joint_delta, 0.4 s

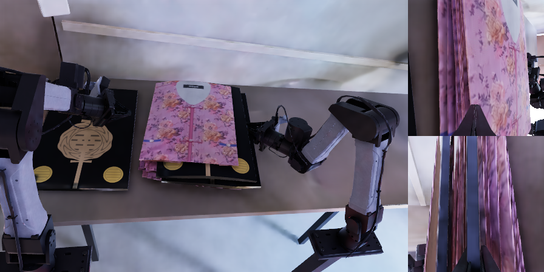R joints 21 121 34 74 -19 79, 405 -181 63, 74 65 -20, -7 -22 -97, 8. L joints -6 104 60 -5 52 -33, 400 223 118, 31 -83 -46, -8 -51 86, 0. Camera -256 190 755, 65 -22 -73, -14 -97 17

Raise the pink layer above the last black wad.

R499501503506495499492 L421532567462429461500
